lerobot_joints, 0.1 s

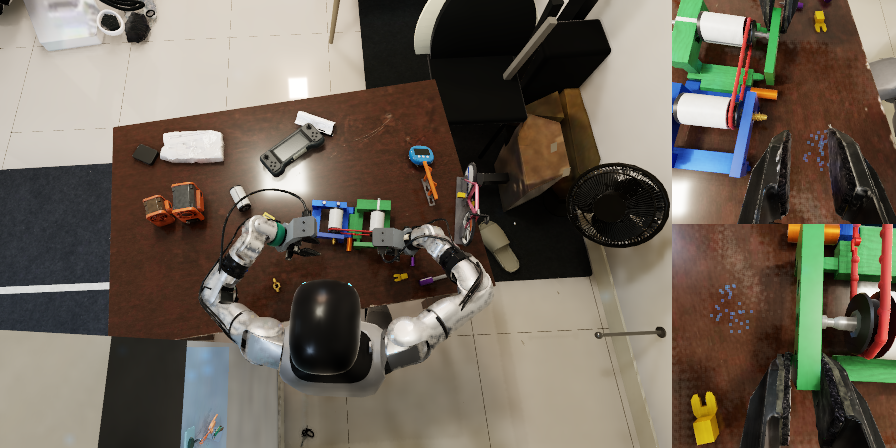R joints -72 -69 89 7 43 1 45, 269 -138 42, 4 54 -84, 100 -8 0, 12. L joints -48 57 -23 -16 -26 46 -77, 241 56 139, -10 -76 -64, -100 7 7, 27. Camera 1 -12 1078, 31 2 -95, 1 -100 -1
{"right_j1.pos": -72.4, "right_j2.pos": -68.8, "right_j3.pos": 89.0, "right_j4.pos": 7.2, "right_j5.pos": 43.3, "right_j6.pos": 1.4, "right_j7.pos": 44.9, "right_grip.pos": 15, "left_j1.pos": -48.4, "left_j2.pos": 56.8, "left_j3.pos": -22.9, "left_j4.pos": -16.4, "left_j5.pos": -26.0, "left_j6.pos": 46.2, "left_j7.pos": -76.7, "left_grip.pos": 34}

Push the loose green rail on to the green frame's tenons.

{"right_j1.pos": -72.2, "right_j2.pos": -68.7, "right_j3.pos": 88.7, "right_j4.pos": 7.7, "right_j5.pos": 43.6, "right_j6.pos": 0.9, "right_j7.pos": 44.7, "right_grip.pos": 0, "left_j1.pos": -48.4, "left_j2.pos": 56.8, "left_j3.pos": -22.9, "left_j4.pos": -16.4, "left_j5.pos": -26.0, "left_j6.pos": 46.2, "left_j7.pos": -76.7, "left_grip.pos": 35}
